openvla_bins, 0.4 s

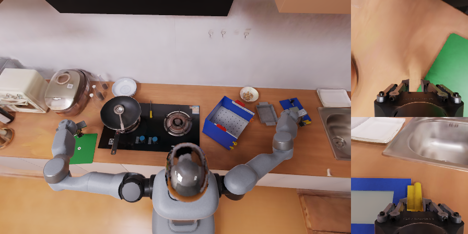R 967 40 1391, 78 15 61, 22 84 -49, 30. L -699 113 1392, -19 14 97, 48 88 -4, 23. Camera 1257, -2 -49 -87

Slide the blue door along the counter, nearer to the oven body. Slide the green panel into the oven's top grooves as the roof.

121 164 109 128 128 128 0 126 137 120 129 128 128 61
